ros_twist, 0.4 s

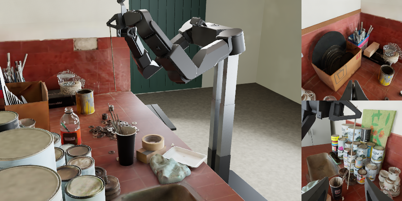R 627 -13 523, 50 86 -2, 86 -50 1, 46. L 737 140 591, 63 -74 -23, -77 -64 -3, 2. Base. Camera 1150 1647 792, -35 -87 -34, -93 38 0

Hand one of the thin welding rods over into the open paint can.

right_twist: {linear: {x: 0.037, y: 0.049, z: 0.029}, angular: {x: 0.03, y: -0.01, z: -0.02}}
right_gripper: {position: 0.045}
left_twist: {linear: {x: -0.072, y: -0.110, z: -0.019}, angular: {x: -0.12, y: -0.02, z: -0.28}}
left_gripper: {position: 0.000}
cmd_vel: {linear: {x: 0.000, y: 0.000}, angular: {z: 0.003}}
